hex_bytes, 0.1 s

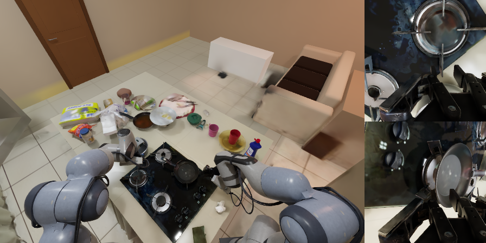R 150 1008 460, -60 76 24, -71 -65 28, 28. L -315 1021 548, 0 100 0, -99 0 -11, 35. Camera 1139, 0 73 68, 100 0 0

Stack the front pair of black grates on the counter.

7FD8088AB7F27FE804AEC7F48178A18008008009AF
